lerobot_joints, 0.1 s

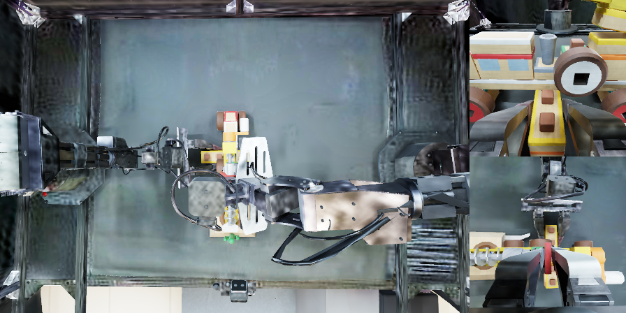R joints 6 5 1 -15 54 9, -15 19 223, 15 51 -85, 98 1 18, 6. L joints 5 26 61 2 -73 0, 27 58 35, 4 -97 -25, -100 -4 0, 31. Camera -1 1 700, 4 2 -100, 1 -100 -2
{"right_j1.pos": 6.1, "right_j2.pos": 5.0, "right_j3.pos": 0.6, "right_j4.pos": -15.1, "right_j5.pos": 54.1, "right_j6.pos": 9.2, "right_grip.pos": 10, "left_j1.pos": 5.4, "left_j2.pos": 25.6, "left_j3.pos": 60.9, "left_j4.pos": 2.4, "left_j5.pos": -72.7, "left_j6.pos": 0.2, "left_grip.pos": 50}

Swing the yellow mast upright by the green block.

{"right_j1.pos": 13.4, "right_j2.pos": 6.6, "right_j3.pos": -1.5, "right_j4.pos": -28.7, "right_j5.pos": 59.0, "right_j6.pos": 17.1, "right_grip.pos": 0, "left_j1.pos": 5.4, "left_j2.pos": 25.6, "left_j3.pos": 60.9, "left_j4.pos": 2.4, "left_j5.pos": -72.7, "left_j6.pos": 0.2, "left_grip.pos": 0}
